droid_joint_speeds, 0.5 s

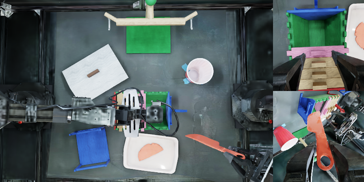R joints 79 -23 38 -53 95 -17, -139 -264 248, 37 73 -57, -36 68 64, 21. L joints -3 7 9 2 47 -5, -17 -2 141, 1 -42 -91, -100 -1 -1, 49. Camera 5 0 900, 7 2 -100, -1 -100 -2

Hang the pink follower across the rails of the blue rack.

[0.00, 0.00, 0.00, 0.00, 0.00, 0.00, 1.00, 0.01, 0.07, 0.09, -0.04, -0.14, 0.05, 0.21]
